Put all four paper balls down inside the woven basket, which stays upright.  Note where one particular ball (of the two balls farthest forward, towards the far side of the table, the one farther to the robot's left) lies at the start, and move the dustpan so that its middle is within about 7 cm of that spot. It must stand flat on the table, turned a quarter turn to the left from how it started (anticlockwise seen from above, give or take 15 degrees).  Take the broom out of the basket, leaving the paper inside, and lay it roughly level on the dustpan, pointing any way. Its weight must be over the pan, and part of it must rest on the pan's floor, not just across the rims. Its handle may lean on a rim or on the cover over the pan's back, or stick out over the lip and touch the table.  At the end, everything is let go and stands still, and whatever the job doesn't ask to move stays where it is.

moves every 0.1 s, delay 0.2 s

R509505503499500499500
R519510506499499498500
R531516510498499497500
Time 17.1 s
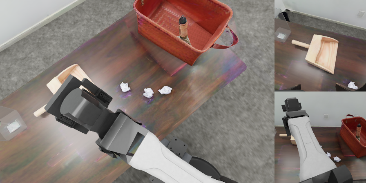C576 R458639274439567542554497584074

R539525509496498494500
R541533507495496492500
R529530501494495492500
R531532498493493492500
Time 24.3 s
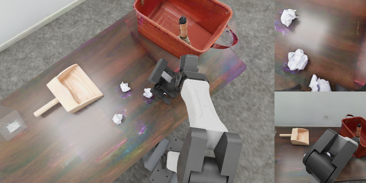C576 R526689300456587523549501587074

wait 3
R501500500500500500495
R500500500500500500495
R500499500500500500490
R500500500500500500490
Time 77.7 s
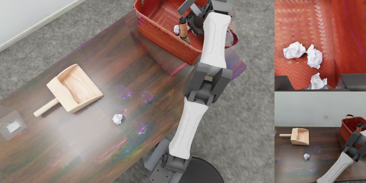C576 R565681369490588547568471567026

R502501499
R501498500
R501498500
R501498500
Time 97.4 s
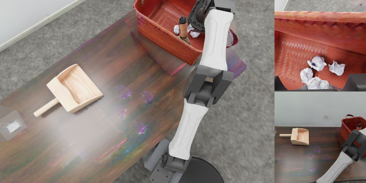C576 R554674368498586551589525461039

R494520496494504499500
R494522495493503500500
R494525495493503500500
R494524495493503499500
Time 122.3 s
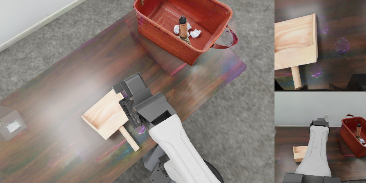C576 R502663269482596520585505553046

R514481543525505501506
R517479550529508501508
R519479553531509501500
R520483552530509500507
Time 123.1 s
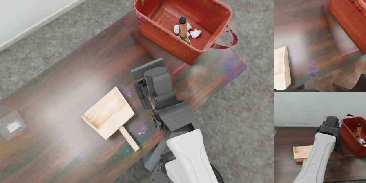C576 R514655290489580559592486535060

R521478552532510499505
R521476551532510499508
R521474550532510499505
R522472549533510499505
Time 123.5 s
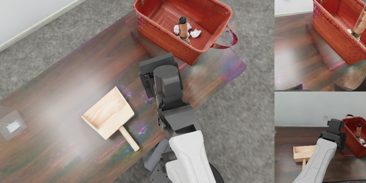C576 R519654303497564577595478522068

R522472549533511499500
R522475548531511499500
R521477544529511499500
R517478535524509499500
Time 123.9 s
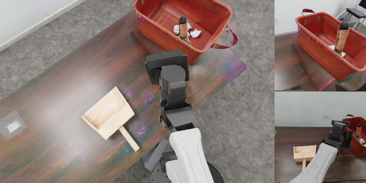C576 R525649315505541591596474507073

R515477528522508499500
R514478524520507499500
R514483520517506499500
R514488516514506499500
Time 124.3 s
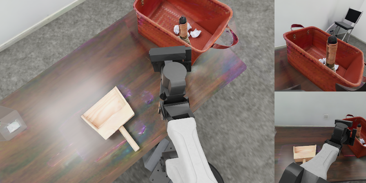C576 R529646326512523596596473494073

R512491512512505499500
R510493508510504499500
R509495507508504499500
R510496507508504499500
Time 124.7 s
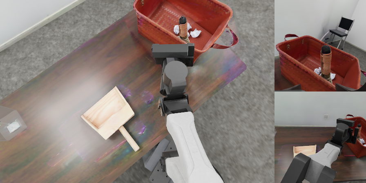C576 R531643331516512598596474487073

R510497508508504499500
R511497507507504499500
R509498504506504499500
R507498501505503499500
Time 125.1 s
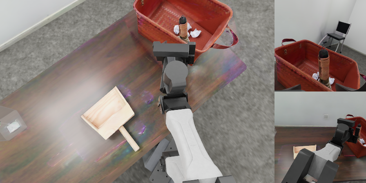C576 R532642333518506598595475484073

R506499500503503499500
R506502499502502499500
R505503499
R505503499
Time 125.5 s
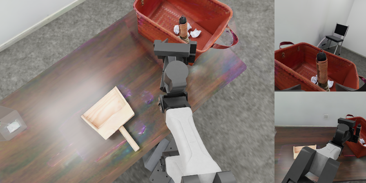C576 R533640334519503598595475482073

R505503499
R504503499
R502501500
hold
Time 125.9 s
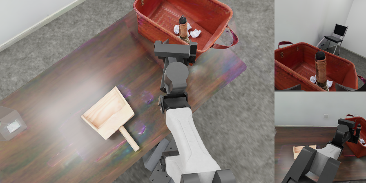C576 R534641334520502598595475481073

hold
hold
hold
R502501509
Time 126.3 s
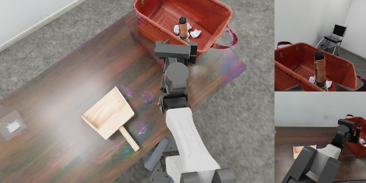C576 R534641334521502598595475480073

R504500518
R505499525
R503489528
R499480527505498501500
R497478523506497501500
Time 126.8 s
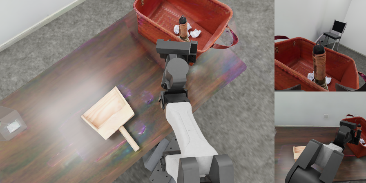C576 R537646338524507597594473479073

R496480520505497500500
R497483517504497500500
R496484517504496500500
R496484516504496501500
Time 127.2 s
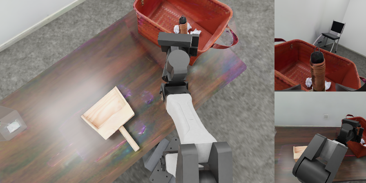C576 R538645343525505597594474477073

R496484517504496501500
R495484517504496501500
R494484514504495501500
R493485511504495501500
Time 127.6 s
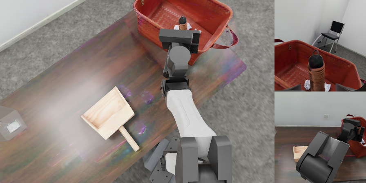C576 R540645346526505596594473477073

R493485509504495500500
R493485509504496500500
R493485508503496500500
R493485508503496501500
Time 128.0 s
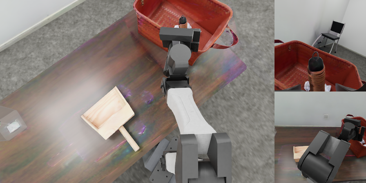C576 R540645347525505597594474477073

R493487507503496501500
R495494504501497500500
R497500501
R498502500
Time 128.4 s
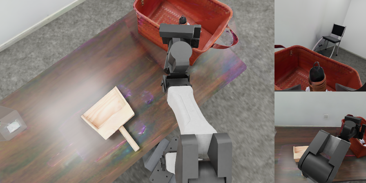C576 R539641349523502597594475478073

R499502500
R500502499
hold
R500502499
R500502499
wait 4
R500502500499500500460
R500502500499500500460
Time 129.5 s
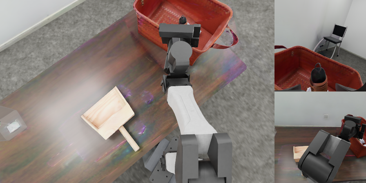C576 R538641349522501598595475479073

R500502500499500500460
R500501500500500500462
R500501500500500501475
R500501500500500501476
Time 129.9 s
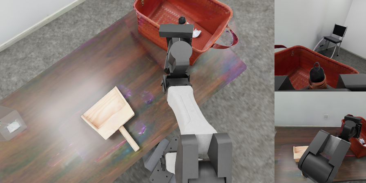C576 R538641349522502598594474480025

R500501500500500501476
R500501500500500500476
R499491501
R499481502
R501460509500501501490
R503440514501501502490
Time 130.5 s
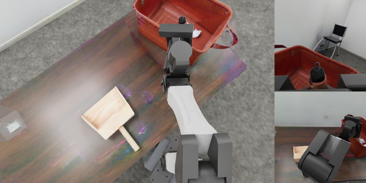C576 R538641349522503598594474480025

R506424520502502503490
R509421522502503504490
R512429521497504505490
R512443520492505506490
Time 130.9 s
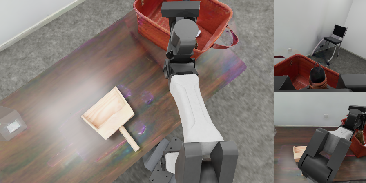C576 R538623356522502598595475479025

R506457510485506510490
R500463499481507513490
R493478482478509517490
R488491469477511519490
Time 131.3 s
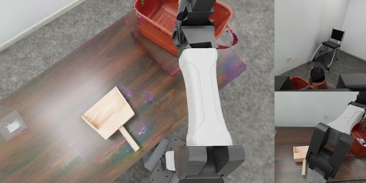C576 R540595363524503597595481477025

R482518459476512520490
R478537457475512521490
R479551457475512521490
R482550460478513520490
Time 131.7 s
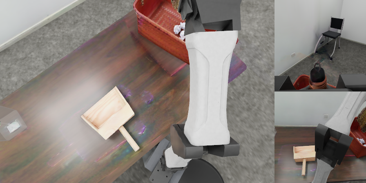C576 R535583356528520594596495473025

R488539468484512516490
R487532469489512515490
R486528469492512515490
R486525469493512515490
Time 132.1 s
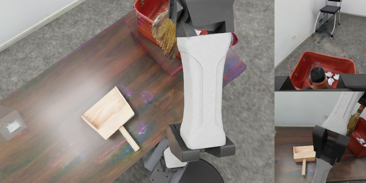C576 R528597346528546584594506465025

R485519466496511515490
R486515465498512515490
R486515465499512515490
R485515468499512515490
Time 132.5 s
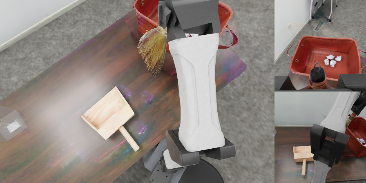C576 R523609339528560575589513457025

R484519470499511516490
R483522470498511516490
R481524471498510517490
R478523472499510517490
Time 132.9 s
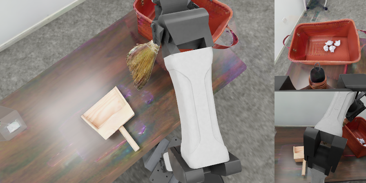C576 R518618329526569567582521447025

R476524473499509518490
R481512482502507515490
R481512484502507515490
R479514484502507516490
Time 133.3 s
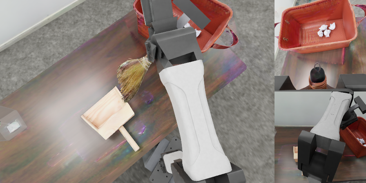C576 R514630319523578559574525438025

R476521480501507517490
R478513487503506515490
R477512490504506516490
R476514491505507517490
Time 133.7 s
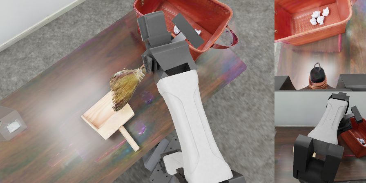C576 R510639311520584551567526431025

R474520486503508518490
R477513491504506515490
R477512494505506515490
R478510497506506515490
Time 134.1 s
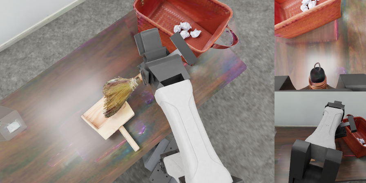C576 R506648305515588545560529425025

R479512495506506515490
R480509497505505514490
R481506500506504512490
R483499504507503511490
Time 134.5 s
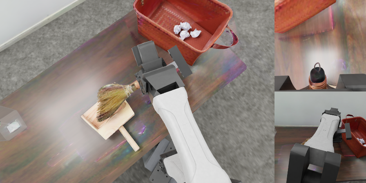C576 R503655300510590542553531421025

R485498505507502510490
R487498505507502509490
R488500504507502508490
R488501503507501507490
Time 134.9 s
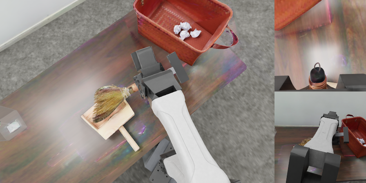C576 R500658299507591541549533419024

R488500504507501507490
R488499504507501507490
R489497506507501507490
R489495506507501507490
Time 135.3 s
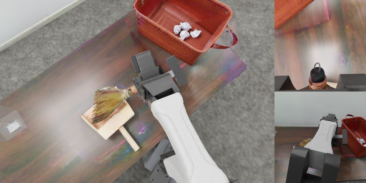C576 R500661298506591540547533418024

R490493506507500507490
R490492506507500506490
R491493506507500506490
R491493506507500506490
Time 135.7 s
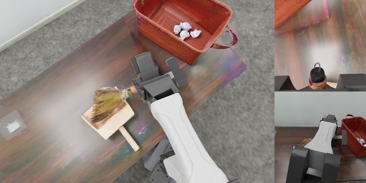C576 R499662298505591540546534418024

R492493505506500505490
R494494505504500503490
R496497504
hold
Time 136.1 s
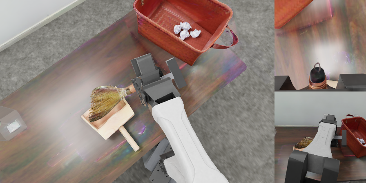C576 R498661298502590545545539420024

hold
hold
hold
R501501499
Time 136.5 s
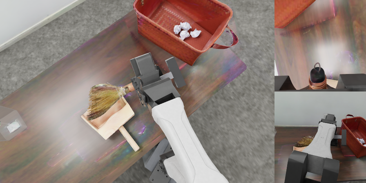C576 R497660299500589546544541420024

hold
R501501499
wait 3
R503509500
R505518501499498500490
R506526502
R505527503500497500490
R504519507
R502515508503498500490
R502514507503498500490
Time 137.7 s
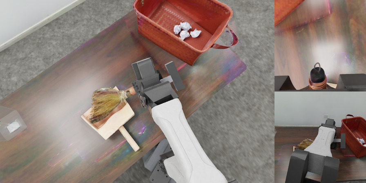C576 R498667298500590544545539420024

R502514505
R503511501
R502508499
R502507498
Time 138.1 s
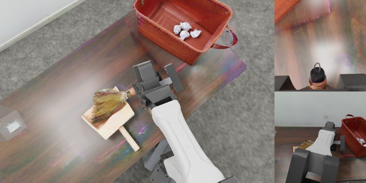C576 R498671298500589545546540421024

R502504495
R503501494
R505501492
R504501494
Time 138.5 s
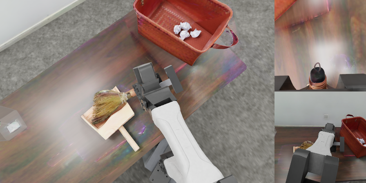C576 R498673297499589545546541421024

R503501496
R503502497
R503502497
R503502497
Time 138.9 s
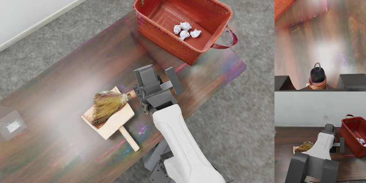C576 R498673296499589546546541421024

R503502497
R502501498
R502500499
hold
hold
